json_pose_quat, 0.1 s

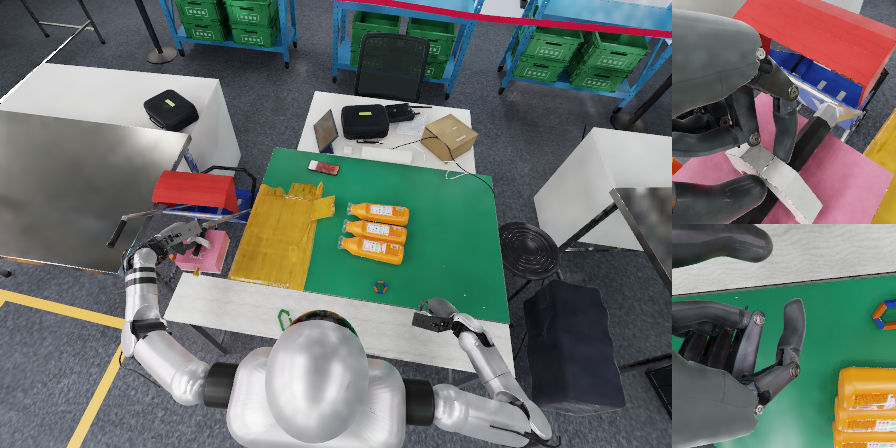R 315 -328 173, 7 47 -88, 91 32 25, 29, tips 18 103 119, 8 131 139, -4 97 79, -24 102 82, -45 98 76. L 483 505 277, 26 -49 -84, -95 2 -30, 14, tips 6 -110 110, -3 -125 139, -11 -95 78, -31 -98 78, -52 -94 71. Camera -85 -23 1341, 54 2 -84, 8 -100 3
{"right": {"position": [0.315, -0.328, 0.173], "rotation": [0.103, -0.537, -0.807, -0.224], "gripper": 0.029, "thumb": [0.018, 0.103, 0.119], "index": [0.008, 0.131, 0.139], "middle": [-0.004, 0.097, 0.079], "ring": [-0.024, 0.102, 0.082], "little": [-0.045, 0.098, 0.076]}, "left": {"position": [0.483, 0.505, 0.277], "rotation": [0.071, 0.643, -0.710, 0.278], "gripper": 0.014, "thumb": [0.006, -0.110, 0.110], "index": [-0.003, -0.125, 0.139], "middle": [-0.011, -0.095, 0.078], "ring": [-0.031, -0.098, 0.078], "little": [-0.052, -0.094, 0.071]}}

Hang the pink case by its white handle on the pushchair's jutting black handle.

{"right": {"rotation": [0.102, -0.537, -0.807, -0.225], "gripper": 0.032, "thumb": [0.018, 0.103, 0.118], "index": [0.009, 0.130, 0.139]}, "left": {"position": [0.490, 0.503, 0.278], "rotation": [0.071, 0.640, -0.712, 0.280], "gripper": 0.000}}
